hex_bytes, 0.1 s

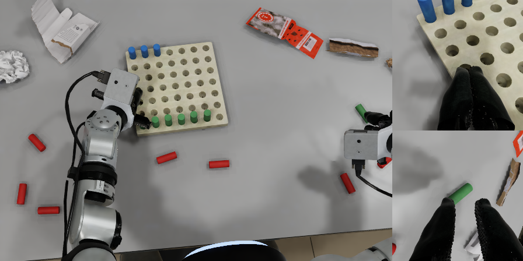R 331 914 344, -19 75 63, -11 -66 74, 18. L -120 940 418, 28 60 75, 93 1 -36, 0. Camera 963, 0 94 34, 100 0 0

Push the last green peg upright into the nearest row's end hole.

7E78058017ED80E863C94800800800800800800FFF
